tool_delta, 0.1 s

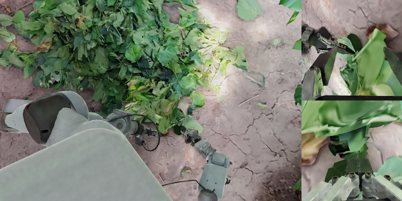R 166 1184 144, -58 45 68, 76 0 65, 0. L 41 1096 91, 64 76 -7, -70 62 35, 68. Camera 1287, 0 97 24, 100 0 0

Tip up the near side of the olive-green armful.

R513501513501504499500 L500500500500500500499
